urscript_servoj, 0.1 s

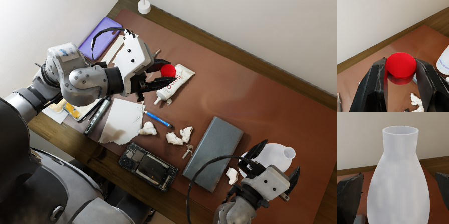R joints 25 -53 -25 -18 63 1 -10, 276 -382 192, 95 -28 -10, -28 -96 0, 79. L joints -79 13 -22 -14 -110 68 79, 304 -96 291, 70 -63 -35, -67 -74 0, 29. Camera 88 -199 755, 29 14 -95, 45 -89 1
servoj([0.4289, -0.9202, -0.4324, -0.3089, 1.1047, 0.0250, -0.1752]) # right
rq_move(2) # right
servoj([-1.3814, 0.2280, -0.3808, -0.2482, -1.9278, 1.1941, 1.3812]) # left
rq_move(162) # left

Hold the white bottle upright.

servoj([0.4041, -0.9202, -0.4181, -0.3033, 1.0900, 0.0247, -0.1849]) # right
rq_move(135) # right
rq_move(255) # left
